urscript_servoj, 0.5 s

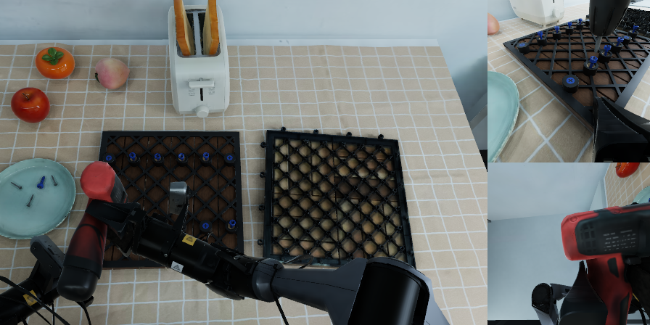R joints 60 110 -57 -2 -53 95, 248 177 229, 43 90 6, -5 9 -99, 50. L joints 35 114 -10 76 -65 8, 245 230 28, 61 -63 -47, -73 -69 -2, 2. Camera -3 13 863, 47 -9 -88, -7 -100 7
servoj([1.0553, 1.9205, -0.9897, -0.0404, -0.9208, 1.6660]) # right
rq_move(127) # right
servoj([0.6077, 1.9820, -0.1725, 1.3243, -1.1378, 0.1407]) # left
rq_move(251) # left

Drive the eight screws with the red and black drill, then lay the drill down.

servoj([1.0592, 1.9291, -0.9860, -0.0258, -0.9313, 1.6629]) # right
rq_move(236) # right
servoj([0.6112, 1.9920, -0.1764, 1.3226, -1.0963, 0.1391]) # left
rq_move(253) # left
